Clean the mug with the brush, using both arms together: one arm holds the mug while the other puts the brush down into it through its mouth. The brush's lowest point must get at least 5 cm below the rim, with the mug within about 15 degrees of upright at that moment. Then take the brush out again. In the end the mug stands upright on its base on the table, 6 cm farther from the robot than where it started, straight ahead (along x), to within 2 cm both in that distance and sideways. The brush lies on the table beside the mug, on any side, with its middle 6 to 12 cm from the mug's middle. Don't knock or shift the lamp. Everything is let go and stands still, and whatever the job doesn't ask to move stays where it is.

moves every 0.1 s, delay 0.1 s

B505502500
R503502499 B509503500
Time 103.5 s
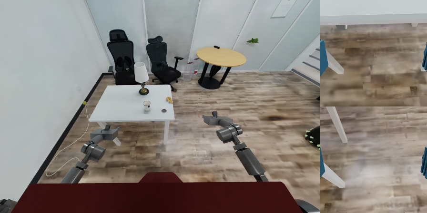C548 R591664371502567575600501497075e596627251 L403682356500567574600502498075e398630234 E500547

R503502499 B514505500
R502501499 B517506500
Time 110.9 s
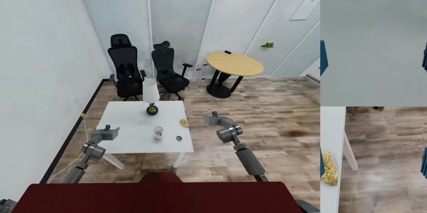C548 R591664371502566575600501497075e596627251 L403682356500567574600502498075e398630234 E500547

B517507500
B517507500
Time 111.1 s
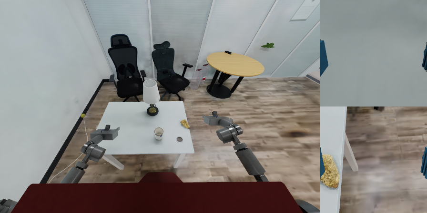C548 R591664371502566575600501497075e596627251 L403682356500567574600502498075e398630234 E500547

B517507500
B517507500
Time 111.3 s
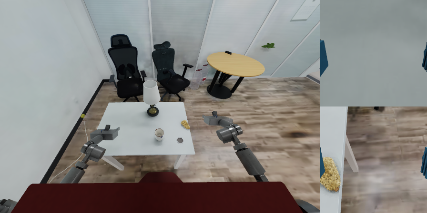C548 R591664371502566575600501497075e596627251 L403682356500567574600502498075e398630234 E500547

B517507500
B517507500
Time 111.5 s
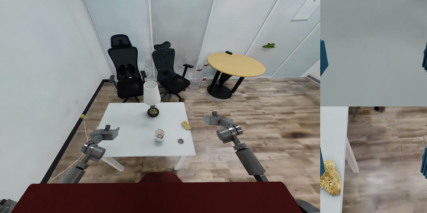C548 R591664371502566575600501497075e596627251 L403682356500567574600502498075e398630234 E500547

B517507500
B517507500
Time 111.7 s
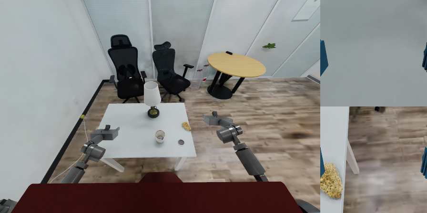C548 R591664371502566575600501497075e596627251 L403682356500567574600502498075e398630234 E500547

B517507500
B517507500
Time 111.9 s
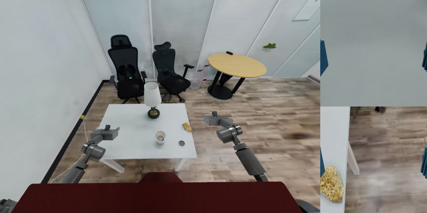C548 R591664371502566575600501497075e596627251 L403682356500567574600502498075e398630234 E500547

B516507500
B516507500
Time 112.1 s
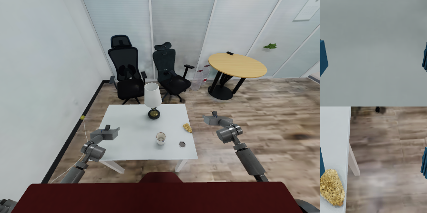C548 R591664371502566575600501497075e596627251 L403682356500567574600502498075e398630234 E500547

B516507500
B517507500
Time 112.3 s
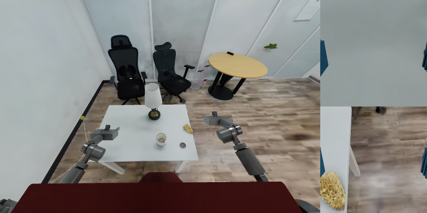C548 R591664371502566575600501497075e596627251 L403682356500567574600502498075e398630234 E500547

B517507500
B517507500
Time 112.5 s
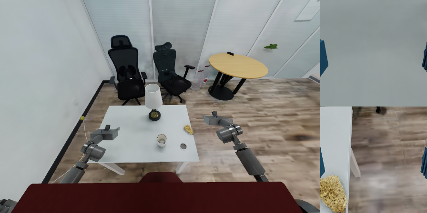C548 R591664371502566575600501497075e596627251 L403682356500567574600502498075e398630234 E500547

B517507500
B517507500
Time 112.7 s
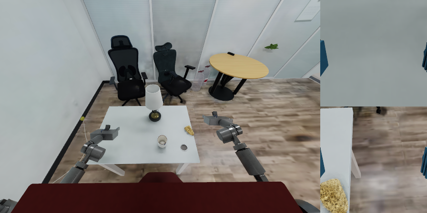C548 R591664371502566575600501497075e596627251 L403682356500567574600502498075e398630234 E500547

B517507500
B517507500
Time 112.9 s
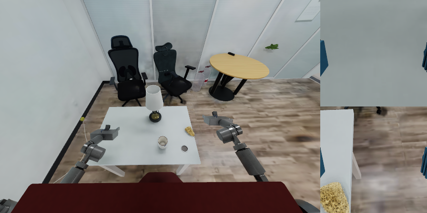C548 R591664371502566575600501497075e596627251 L403682356500567574600502498075e398630234 E500547

B517507500
B517508500
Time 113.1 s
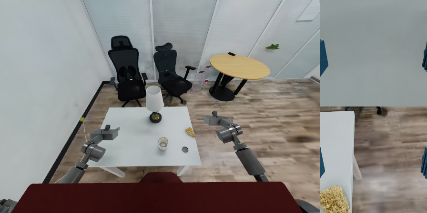C548 R591664371502566575600501497075e596627251 L403682356500567574600502498075e398630234 E500547

B517508500
B517508500
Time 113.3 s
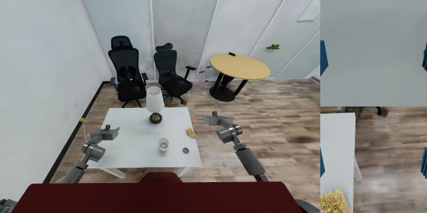C548 R591664371502566575600501497075e596627251 L403682356500567574600502498075e398630234 E500547

B517507500
B517507500
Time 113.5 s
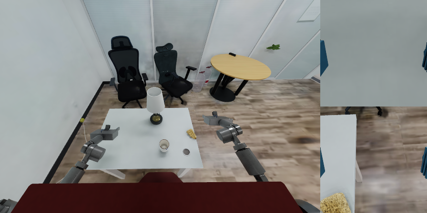C548 R591664371502566575600501497075e596627251 L403682356500567574600502498075e398630234 E500547

B517507500
B517507500
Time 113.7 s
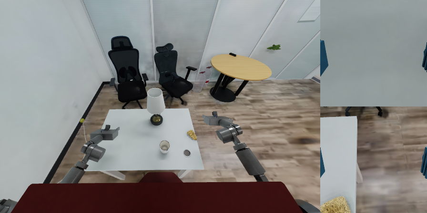C548 R591664371502566575600501497075e596627251 L403682356500567574600502498075e398630234 E500547

B517507500
B517507500
